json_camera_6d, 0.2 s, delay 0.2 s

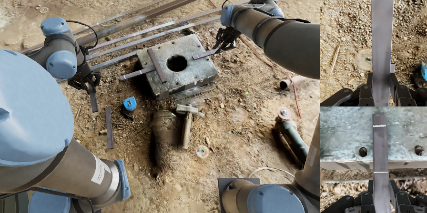R 298 -303 942, -47 51 72, -36 -86 37, 25. L -306 -73 792, 4 55 84, 96 -25 12, 25. Camera 831, 1 -40 -92
{"right": {"position": [0.298, -0.303, 0.942], "rotation": [-0.806, 0.088, -0.585, -0.362, -0.856, 0.370], "gripper": 0.025}, "left": {"position": [-0.306, -0.073, 0.792], "rotation": [-0.276, -0.798, 0.536, 0.960, -0.252, 0.120], "gripper": 0.025}}

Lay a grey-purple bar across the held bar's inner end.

{"right": {"position": [0.298, -0.303, 0.942], "rotation": [-0.807, 0.088, -0.584, -0.362, -0.856, 0.370], "gripper": 0.000}, "left": {"position": [-0.253, -0.158, 0.816], "rotation": [-0.286, -0.801, 0.527, 0.957, -0.262, 0.121], "gripper": 0.000}}
